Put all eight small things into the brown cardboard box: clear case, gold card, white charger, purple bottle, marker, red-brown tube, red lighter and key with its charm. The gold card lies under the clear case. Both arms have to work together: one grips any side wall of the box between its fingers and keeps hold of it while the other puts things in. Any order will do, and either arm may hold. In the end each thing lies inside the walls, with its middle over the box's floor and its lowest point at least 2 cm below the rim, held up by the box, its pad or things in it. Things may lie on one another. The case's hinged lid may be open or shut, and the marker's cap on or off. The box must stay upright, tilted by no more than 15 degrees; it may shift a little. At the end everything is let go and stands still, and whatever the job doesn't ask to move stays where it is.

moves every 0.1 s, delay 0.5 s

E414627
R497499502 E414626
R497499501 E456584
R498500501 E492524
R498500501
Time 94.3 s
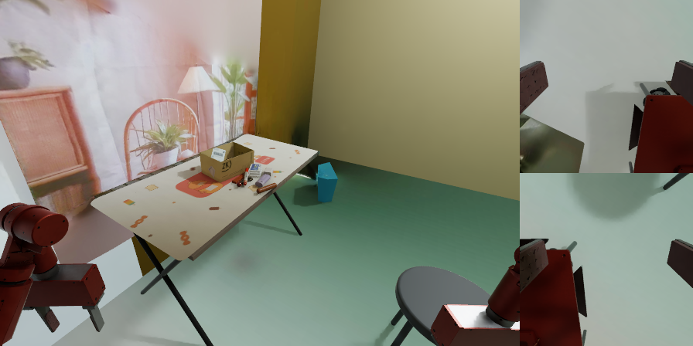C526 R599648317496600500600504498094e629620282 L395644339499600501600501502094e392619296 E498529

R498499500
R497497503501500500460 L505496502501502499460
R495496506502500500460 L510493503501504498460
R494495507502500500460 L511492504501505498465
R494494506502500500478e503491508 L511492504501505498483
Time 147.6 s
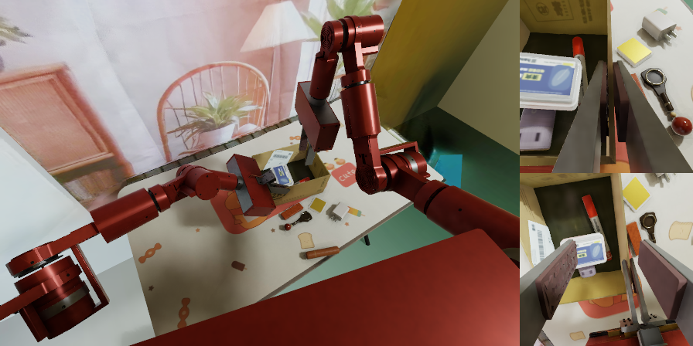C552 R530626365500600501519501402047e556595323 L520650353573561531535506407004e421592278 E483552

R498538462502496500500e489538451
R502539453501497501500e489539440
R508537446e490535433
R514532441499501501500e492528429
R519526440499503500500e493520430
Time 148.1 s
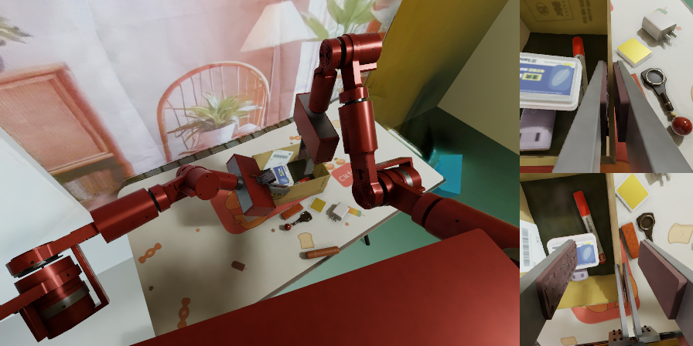C552 R530633360500600503523503403047e555602315 L520650353573561531535506407004e421592278 E483552

R522520443498504500500e495512435
R522514450497505499500e495505446
R519509460497505499500e496500460
R513504476498502499500e495498475
R505502491e493495487
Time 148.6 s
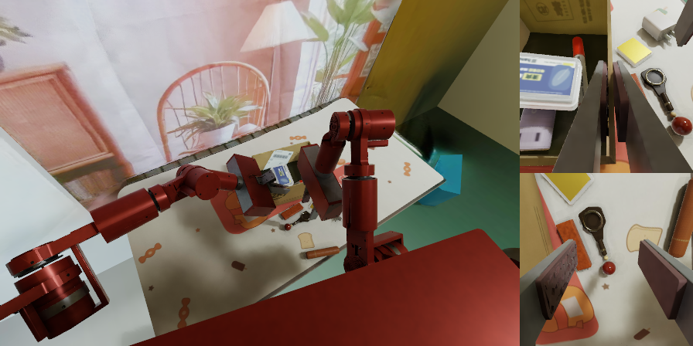C552 R534651334499600505525505403047e550619285 L520650353573561531535506406004e420592278 E483552

Re491494493
Re491494494
Re491494495
Re491494495
R499503500
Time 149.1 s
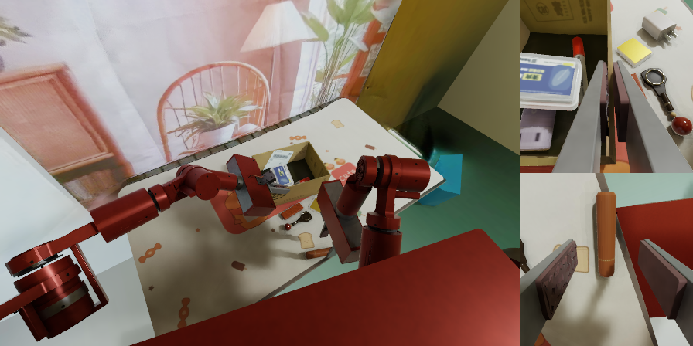C552 R544657314501600501519501402047e550623264 L520650353573561531535506407004e420592278 E483552

R499506500
R499510500e515508502
R499513500e520511503
R501513500
R499513500
R499513500e515507500
R499513500499501501500e520509504
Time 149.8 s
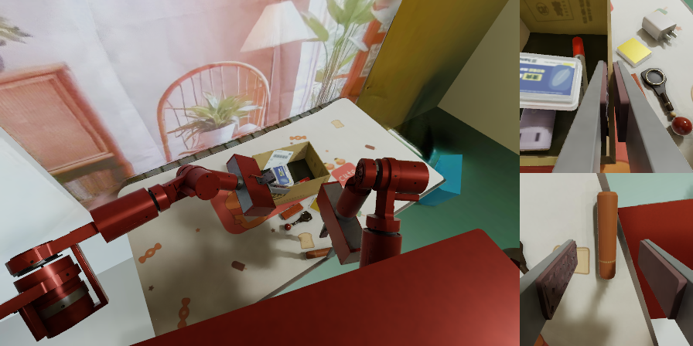C552 R543658314500600502519502402047e551624262 L520651353573561531535506407004e420592278 E483552

R501514500
R500514500
R500513500e516506501
R500507500500500500463e515506504
R502502500500499499463
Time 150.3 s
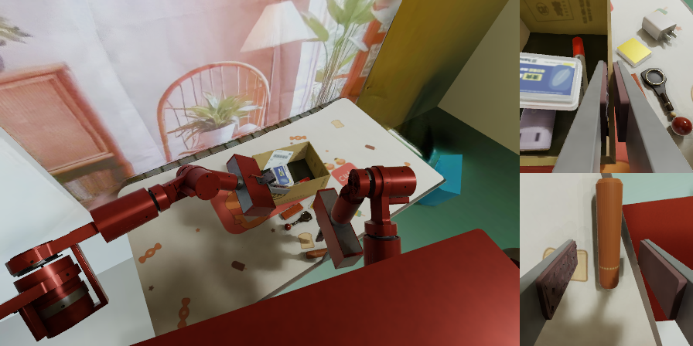C552 R542665314500600501519501402047e559628262 L520651353573561531535506407004e420592278 E483552

R500500500500500500478
R500499500500500500490
R500500500500500500490
R500500500500500500490
R500491502500499500490
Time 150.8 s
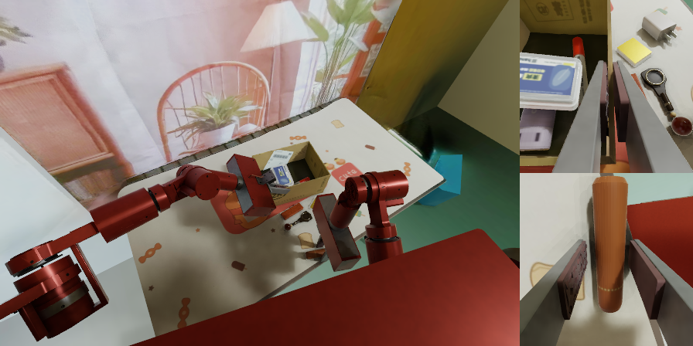C552 R543671314500600501518501402026e565630262 L520651353573561531535506407004e420592278 E483552

R499483504
R498474519501493500490
R498466532501488500490e503494559
R498466542501486500490e505488567
R499469546501484500490
R499482528500491500490e495487531 Le499500500
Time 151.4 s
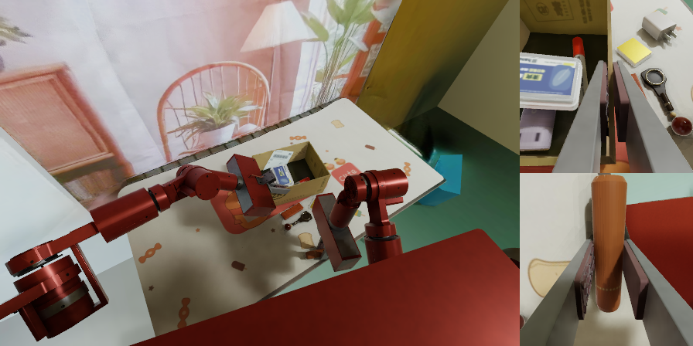C552 R543669314500600500519500402020e565630266 L520651353573561531535506407004e420592278 E483552

R498482528500491500490
R498488519500493500490e495489519 Le499500500
R499482528501491500490
R499487519500493500490e496488518 Le499500500
R498482528501491500490
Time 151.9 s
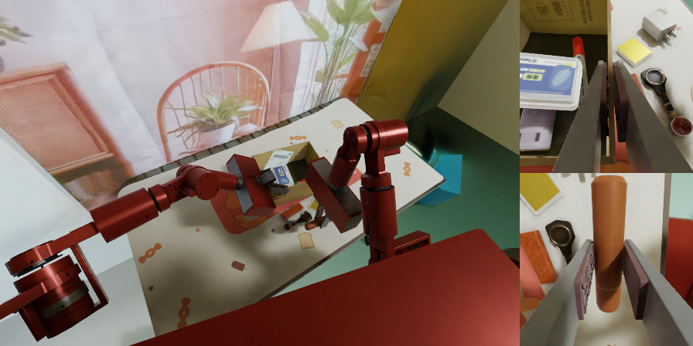C552 R541654331500600501540501408020e564625290 L520651353573561531535506407004e420592278 E483552

R497476538500486500490
R498470547501484500490
R498470547500484500490
R497469547500484500490
R497469546501484501490
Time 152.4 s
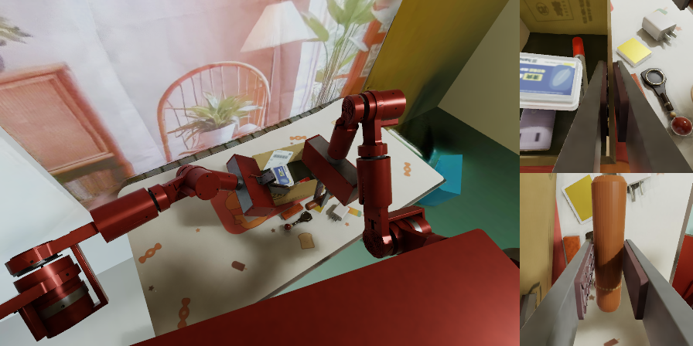C552 R540647343500600501554501416020e562617303 L520651353573561531535506407004e420592278 E483552

R499482527501491501490
R500494508
hold
hold
R500501501500499500490e500499500
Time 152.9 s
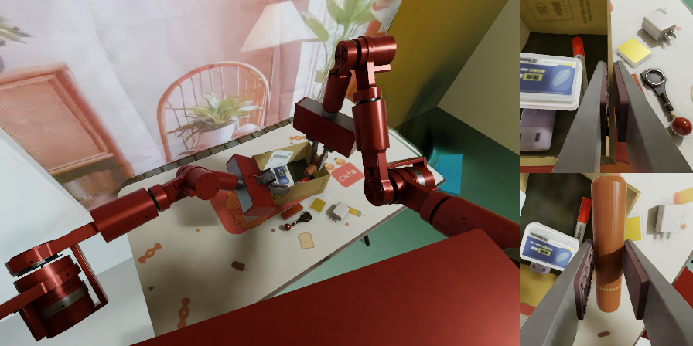C552 R538632366499600500577501436020e562602321 L520651353573561531535506407004e420592278 E483552

R499505504500495499490e501500500
R499511508500489499490e502501500
R498517511500483500490e504502500
R498521513501480500490e505503500
R498525514501477499490e505503500
R498529514500475499490e506502501
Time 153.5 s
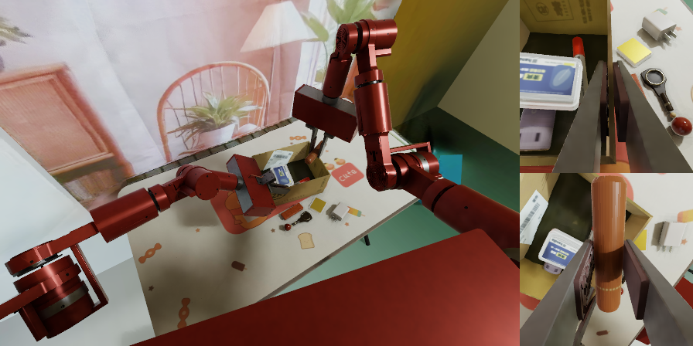C552 R538630371499600501581501441020e563596326 L520651353573561531535506407004e420592278 E483552

R499530514499475500490e506502501
R500531512499475500490e506503500
R500531511500476500490e506504500
R501530509500478500490e506504500
R501527507500481500490e505503500
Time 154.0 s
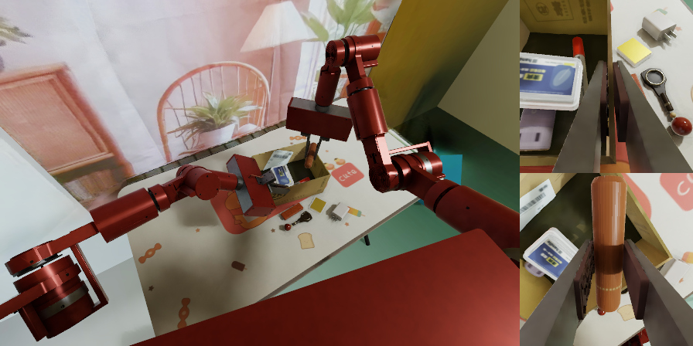C552 R537640377499600501596501473020e565597326 L520651353573561531535506407004e420592278 E483552

R501523506500485500490e504502500
R502517504500489500490e503501500
R502510502500493501490e502501500
R501503501e501500500
hold
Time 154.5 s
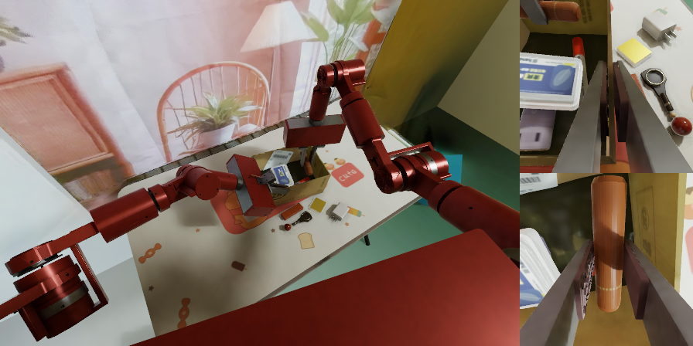C552 R536656382499600500598501517020e568599326 L520651353573561531535506407004e420592278 E483551

hold
hold
hold
R499500500500500499514
R498500500499500499511
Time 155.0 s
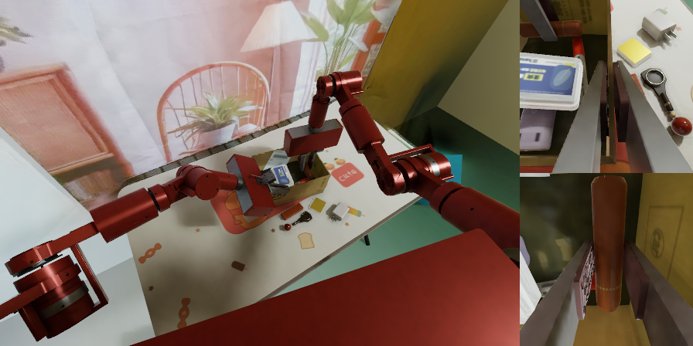C552 R537662383498600500595502531020e569600326 L520651353573561531535506407004e420592278 E483551

R499494500
R500488501
R499477498501503500500
R498466496501505500500
R496467491501509501500
R494470487501513501500
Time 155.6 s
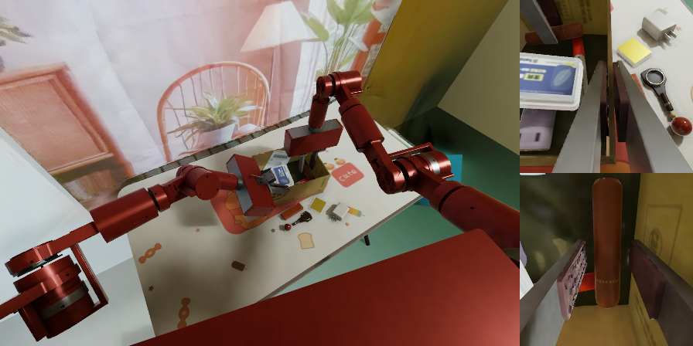C552 R538663383499600499595501531032e569599326 L520651353573561531535506407004e420592278 E483551

R494478485501514501500
R494484485502514501500e488507489
R497493491501508500500e490505492
R498499497
hold
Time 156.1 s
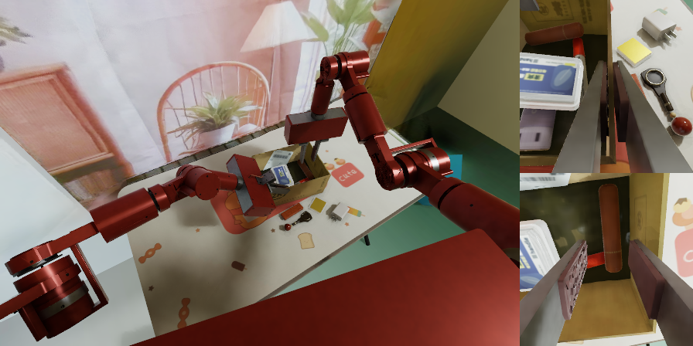C552 R536649381498600501598502521031e568598327 L520651353573561531535506407004e420592278 E483552

hold
hold
R498500498500501500500e499501499
R494500494501506501500e494505493
R489500489503512501500e488510486
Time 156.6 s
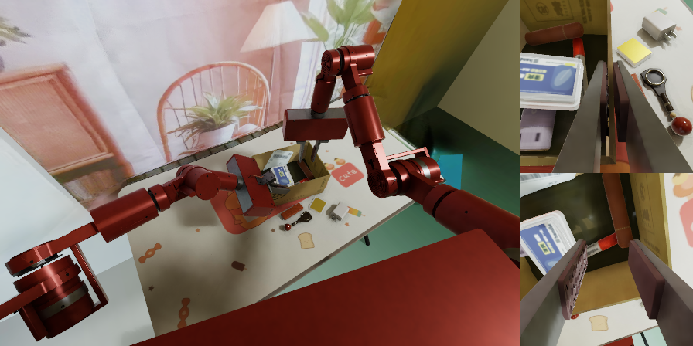C552 R534643376497600503600502506031e564600324 L520651353573561531535506407004e420592278 E483552

R485500482504517501500e483514479
R483500476504521503500e480516473
R483500471503526504500e477516468
R485499468502529505500e477515465
R488498466501530507500e478513463
R493498466500531507500e479511463
R496499468499529506500e482508465
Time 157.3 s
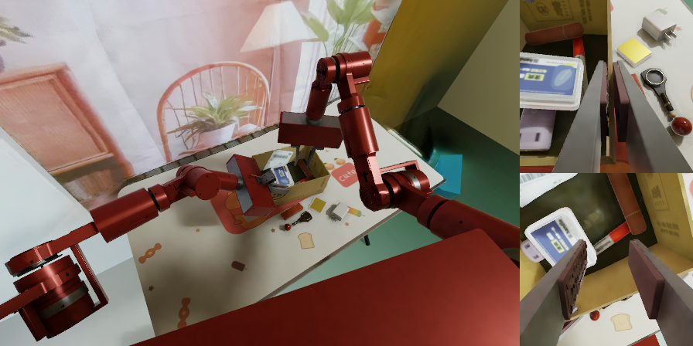C552 R530643371497600508599504485031e559604317 L520651353573561531535506407004e420592278 E483552

R498499471498525506500e485506470
R500499477498520505500e489503477
R501500486499512503500e493502486
R501500494499504501500e498500494
hold
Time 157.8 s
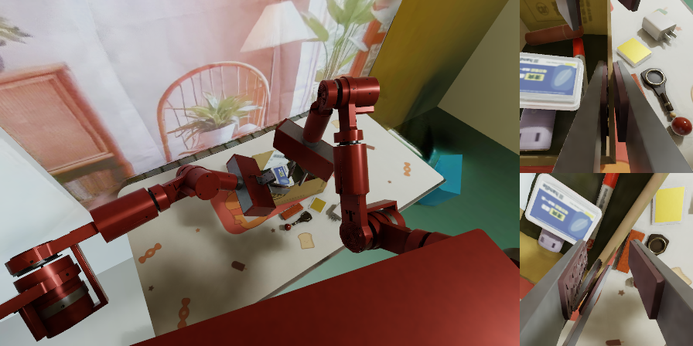C552 R524642355493599514575515435031e548611300 L520651353573561531535506407004e420592278 E483552

hold
hold
hold
R500503499
R501505499499501502500
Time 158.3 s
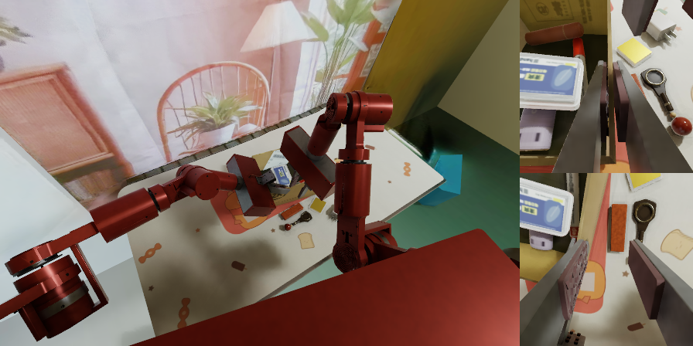C552 R525642347491599514556517419031e544613291 L520651353573561531535506407004e420592278 E483552

R503509498498501504500e516509505
R504512497497501505500e521513506
R505511498497501504500
R503511498497501504500
R503513498497501504500
R502512498498500504500e520511503
R501512499498500503500e523511505
R501513500498500503500
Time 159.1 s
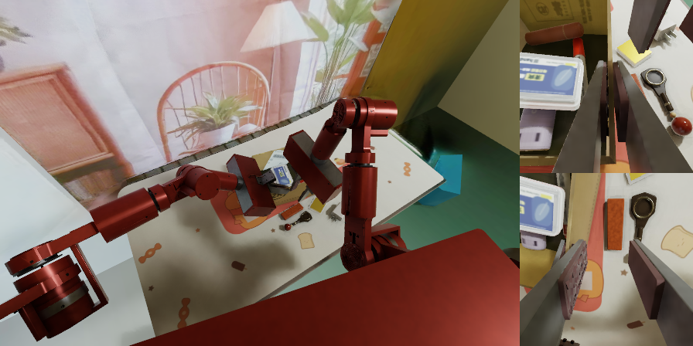C552 R525646346485598511554517417031e549616292 L520651353573561531535506407004e420592278 E483552

R500512500498501503500
R498512500498501502500
R497513500498500502500e514506500
R497512500499500502500e517507502
R499512501499500502500
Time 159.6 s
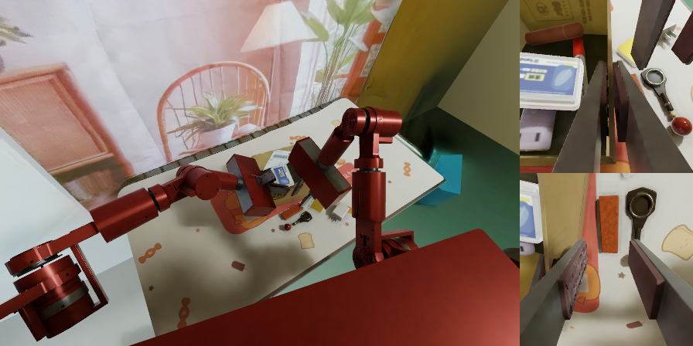C552 R526652346478597507551518416031e556620292 L520651353573561531535506407004e420592278 E483552

R498513501499501502500
R497512501499501502500
R497512501498500502500e510504500
R497513501498500502500e512504501
R498512501499500502500
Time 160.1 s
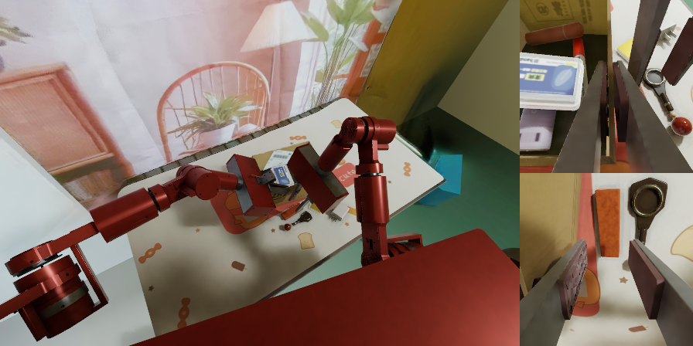C552 R525658346474596504550517415031e561623291 L520651353573561531535506407004e420592278 E483552

R497512500
R496513500
R497511500
R499505500499500501480e507502502
R500501500499500501480e507501503
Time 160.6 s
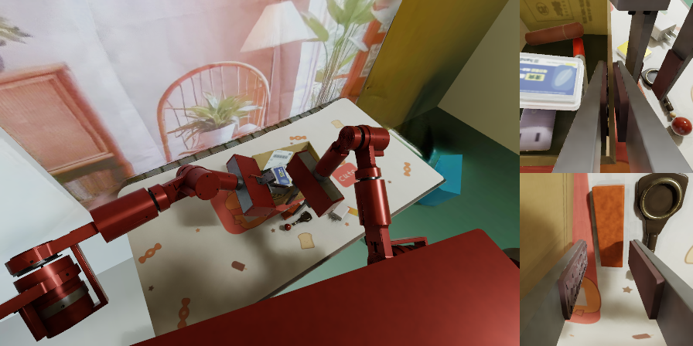C552 R523665346470595502549517414031e564625290 L520651353573561531535506407004e420592278 E483552

R501500500500501500489
R500500500500501499489
R500500500500500499490
R501491500
R503483499501499500490
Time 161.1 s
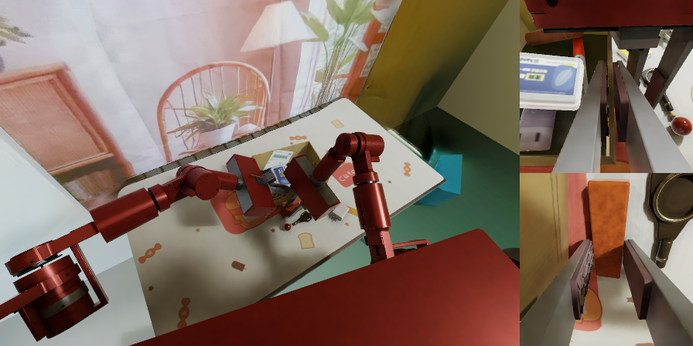C552 R522670346468595502549518414022e566626289 L520651353573561531535506407004e420592278 E483552

R504467498501497500490
R506453497501495499490
R503447500502495499490
R499446503502495499490e495480534
R497447510503492499490e495473540
